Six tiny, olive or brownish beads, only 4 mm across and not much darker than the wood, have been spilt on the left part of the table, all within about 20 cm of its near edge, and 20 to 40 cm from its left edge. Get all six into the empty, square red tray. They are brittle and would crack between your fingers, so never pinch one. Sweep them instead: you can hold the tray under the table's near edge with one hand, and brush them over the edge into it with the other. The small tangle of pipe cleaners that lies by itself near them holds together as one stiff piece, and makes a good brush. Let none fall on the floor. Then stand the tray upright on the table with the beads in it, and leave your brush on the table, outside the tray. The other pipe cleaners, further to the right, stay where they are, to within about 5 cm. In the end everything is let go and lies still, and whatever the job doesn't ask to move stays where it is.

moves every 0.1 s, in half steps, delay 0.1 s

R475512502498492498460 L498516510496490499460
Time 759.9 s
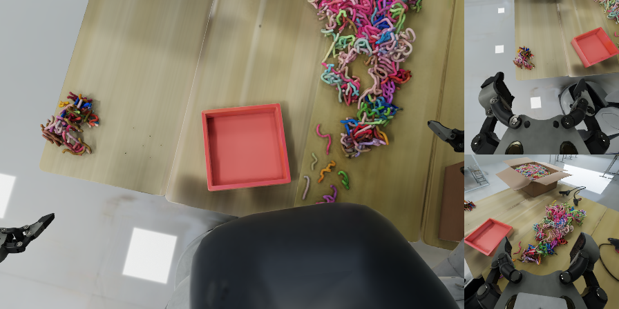C581 R610667310453528584587495550121e601694199 L397667257520558579596503473121e421672153

R449524507495482495460 L495530521495480497460
R415542511491470494460e535480483 L498544534493472494468e512500492
R394552513490462491465e546474486 L495556542491466494488e505492489
R383566510486458489477 L499568541485464494500
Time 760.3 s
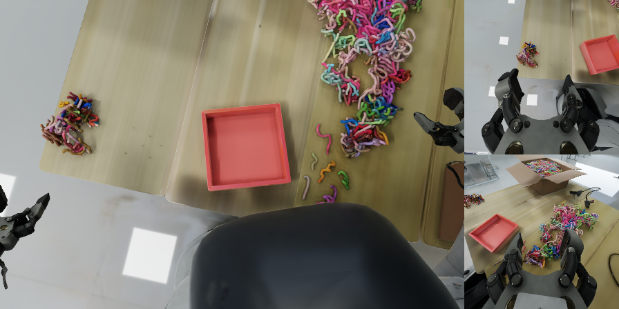C581 R600670311445530578581494559078e603693199 L394672262509560579599500489080e423674154

R378564513486458489490 L500568545485464493500
R377562509487458487500e541480538 L503564550489464493500
R379562501489456485500e546476543 L501564549489462493500e475506527
R383570483488456479500 L503562550489464493500e463504535
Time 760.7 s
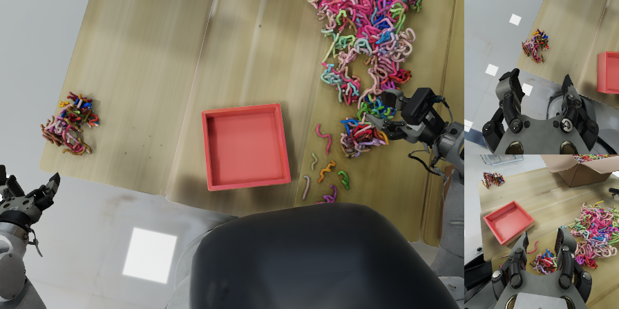C581 R572686313427543552556496583055e611689204 L391689272486569571597495523077e422677158

R387570474487458476500 L499566547487464495500
R393570457490462473500 L499566551487464493500
R402572445491464469500e527478535 L501566551487464493500
R408572428491466467500e533472528 L497566551487462493500
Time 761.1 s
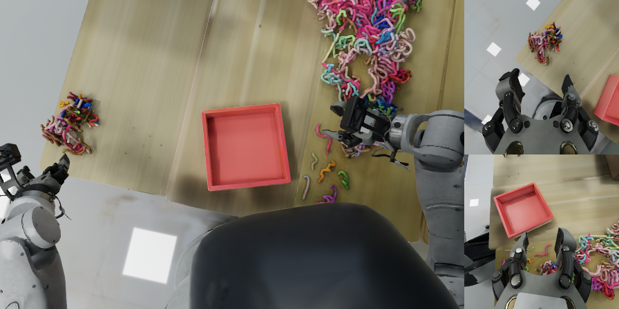C581 R549702305425561526530496595055e615687212 L389703281470576557585495552077e415679168

R422574419492466461500 L498564553487462493500e465510589
R426572411494468462500 L496564552487462493500e476512595
R426568409496472464500 L494564552487464495500
R428564410495474468500e493498539 L497560551489464493500
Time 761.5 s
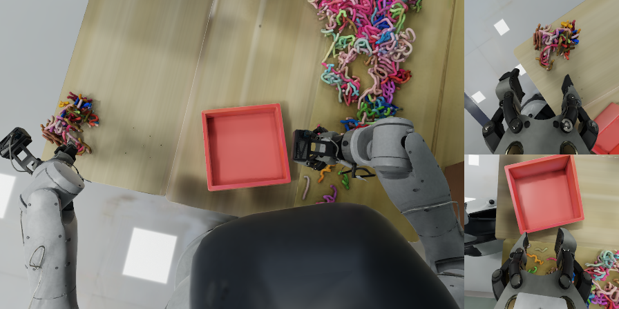C581 R533719288441581508508496600055e617685218 L386717290459583538565497576077e411683186

R429558414495474470500e488500553 L497556549489466493500
R453546436498478473500 L497544538491474496500e551530581
R459530454498484483500 L501534531495480495500e557528564
R476514478497492493500e490500524 L504518517497488495500
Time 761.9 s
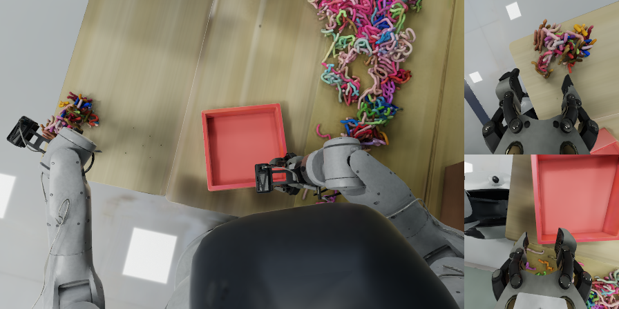C581 R522731272459591497492499600055e614686224 L384727298454586522546502589077e416687203

R489504493e504492519 L503504507
R503500503
hold
hold
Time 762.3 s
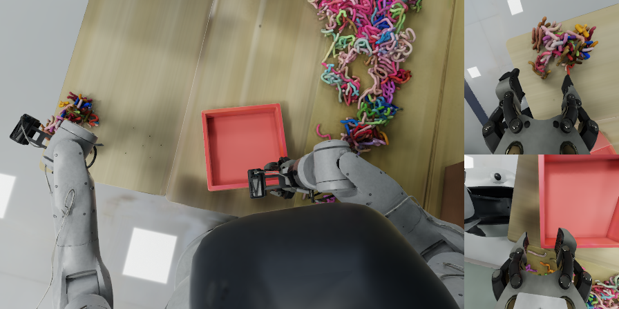C581 R520733271461592495490500599055e613686227 L385729299455587520543502590077e420688207

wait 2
R500518502 L494522501
R498536502 L487544501
R498552498e509492506 L488564499e558524505
R497556495e510490510 L486572499e569526512
R508552502 L494568499
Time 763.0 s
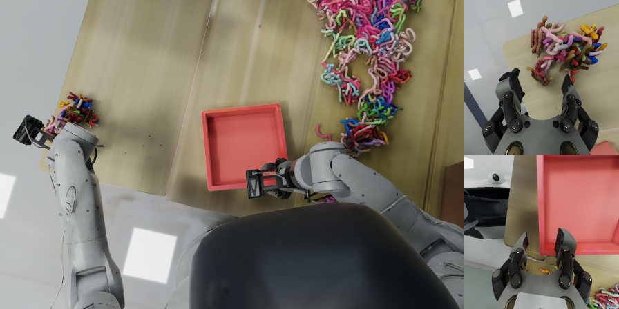C581 R519740271460591496490500599055e613686227 L382738300454586520544503590077e425691208

R504546499 L491552502
R501536496 L491538504
R500530492e503498505 L493532503e537506517
R499518496500498500460e505494507 L497516503500500500460e534506514
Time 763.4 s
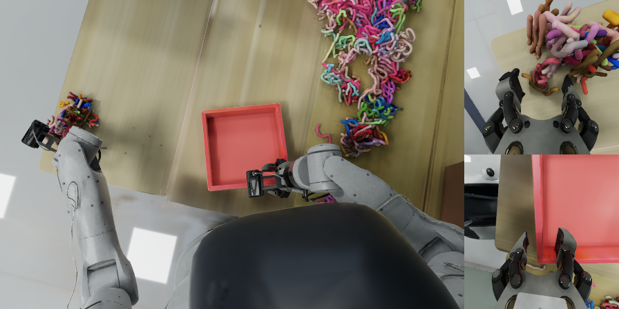C581 R519748271460592496490500599055e613686227 L380748301454587520544503590077e432693210

R504508501500498498460 L504508501502498498460
R502502500500500498460 L498500502502500500460
R502500500500500498477 L500500500500500498460
R502500500500500500488 L500500498500500498468
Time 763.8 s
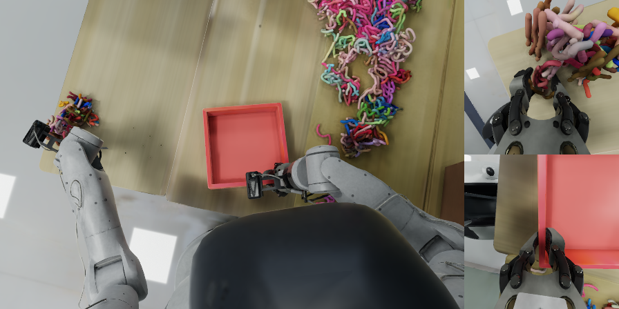C581 R520749271461592496489500599013e614685228 L380749301455587520543502590028e435693211

R500500500500500500488 L500500498500500500478
R500500500500500500488 L500500500500500500478
L500500498500500500478
hold
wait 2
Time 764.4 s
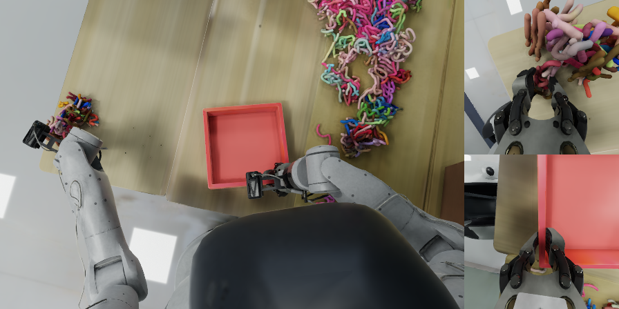C581 R520749271461592496489500599013e614685228 L380749301455587520543502590023e435693211

hold
R500482500 L503476503500504500490
R500464500 L507454506500508500490
R487450495502494500490 L519462523502528502490
R475448492502488500490 L535484535500546502490e496500489
R445466473502476502490e478500542 L545498535500550500490e494500490
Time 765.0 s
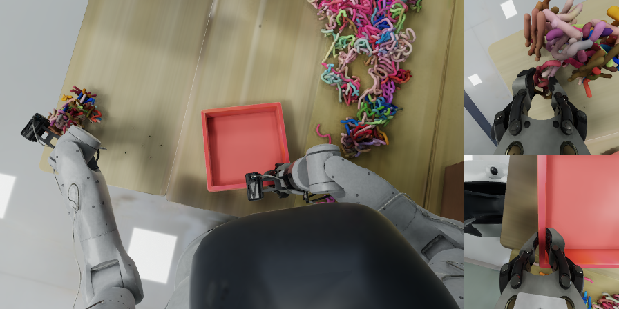C581 R519743269462592494486501599013e613685230 L383743304459587527557502582023e433693210

R424486456502466502490e461504553 L548500540500550500490
R414494445502458502490 L546502539500554502490
R410494447502458502490 L544502539500554502490
R406494444500458502490 L543502536500552502490
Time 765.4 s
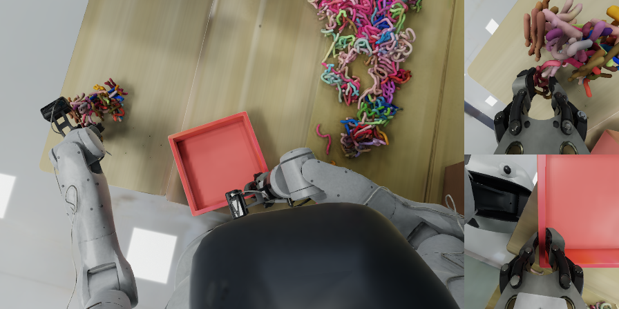C581 R505741259465592485463501593013e605686238 L395743313472587540584502554023e430692208

R405494441500458502490e422500562 L544500539500552500490
R405494441499458504490e419490566 L544498541500552500490
R410494447502458502490 L542498540502552502490
R410496445502458500490 L544498543502552500490
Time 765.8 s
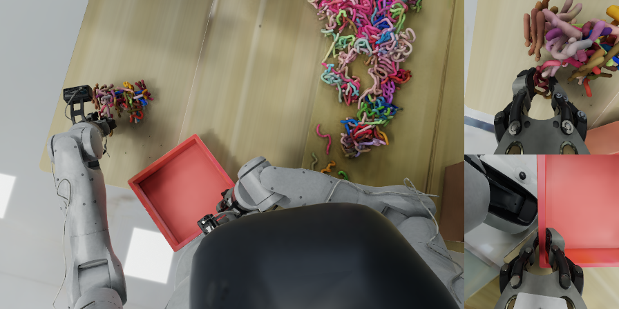C581 R488741246470592475437501578013e588688248 L406744320490587548599501517023e425690211

R407494442502458502490 L544500541500552500490
R407494442500458502490e392472543 L542498542500552502490
R409494442500458502490e388460542 L544498543500552502490
R422496455504462501490 L542498542500550500490
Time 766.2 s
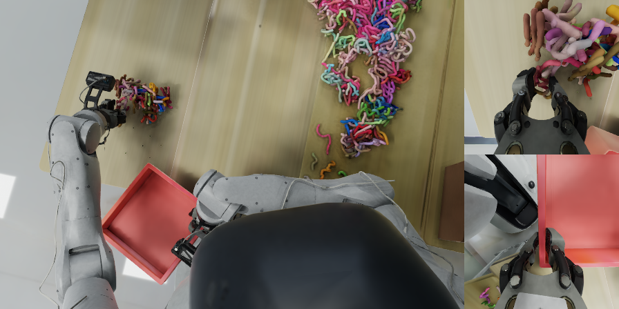C581 R471741233479592466417501555013e568685255 L416744328510587548597501477023e421685219

R432496458502468500490 L540498542500548500490
R448496468502476500490e421428541 L529498533500536500490
R463498483504482499490 L519496525502526502490
R482500498504490499490 L509498512500514502490
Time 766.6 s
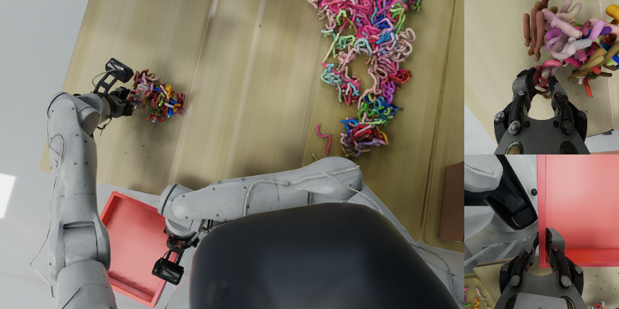C581 R461740224485591462408500538013e551675261 L424744334524587543586501450023e419680230

R492498500e488482509 L503498505
hold
hold
hold
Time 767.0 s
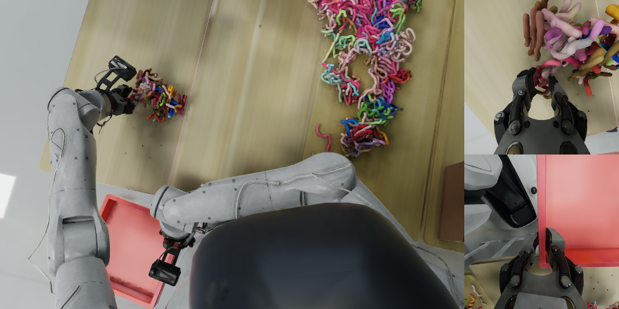C581 R459741224487592464406500534013e547671263 L425744335526587541583502444023e420678233

hold
R498526498 L498512498
R500556500 L497526493502504500490
R505586497e489512485 L497532485
R505600497 L493532478500502502490
